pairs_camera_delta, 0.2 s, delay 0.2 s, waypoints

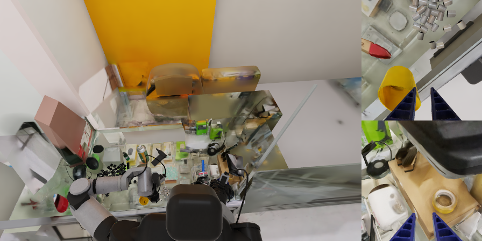R 260 344 1062, 38 -34 86, 91 32 -27, 22. L -168 451 1038, 3 60 80, 76 51 -41, 20. Camera 1177, -2 -62 -78

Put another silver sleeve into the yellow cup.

R: position x=-1 y=+0 z=+0 rotation rx=+0.0 ry=+0.2 rz=+0.0 grip=+1 | L: position x=+73 y=-7 z=+8 rotation rx=+2.1 ry=-19.4 rz=-26.4 grip=+1
